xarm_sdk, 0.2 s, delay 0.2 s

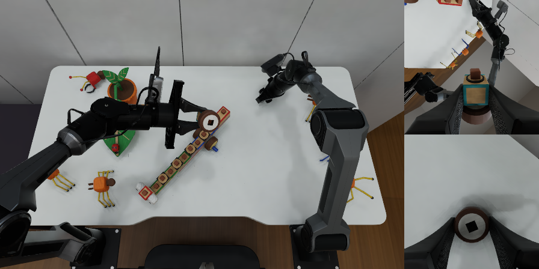R 498 -260 19, 21 15 -97, 57 -82 -1, 51. L 278 -9 285, 12 -92 -37, 71 -19 68, 31. Camera -1 -1 854, 38 -1 -93, -2 -100 1
right.set_servo_cartesian([498.3, -260.1, 18.6, -179.6, -15.0, 35.0])
right.set_gripper_position(439)
left.set_servo_cartesian([278.1, -9.2, 285.1, 118.8, 39.1, 26.4])
left.set_gripper_position(266)

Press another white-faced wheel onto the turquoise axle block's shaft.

right.set_servo_cartesian([492.2, -233.4, 68.6, -178.6, -18.1, 37.9])
right.set_gripper_position(87)
left.set_servo_cartesian([268.0, 5.1, 287.7, 117.1, 21.5, 18.6])
left.set_gripper_position(0)
